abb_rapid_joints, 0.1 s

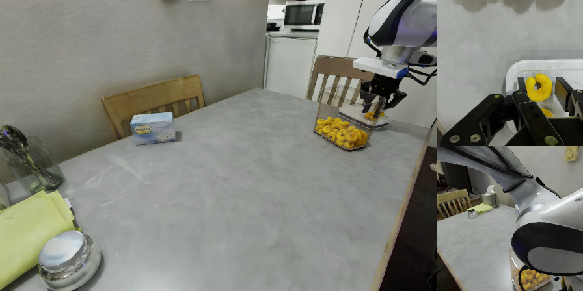R joints -24 37 -20 -107 24 142 54, 477 -431 58, 6 1 -100, 91 -42 5, 38. Camera 371 419 365, 60 -59 -53, -71 -70 -3
MoveAbsJ [-23.9,36.8,-19.7,-107.0,23.8,142.1,54.0], vmax, fine, tool0;
g_MoveTo 37.8;

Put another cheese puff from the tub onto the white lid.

MoveAbsJ [-23.7,36.2,-19.9,-107.5,23.6,141.8,54.1], vmax, fine, tool0;
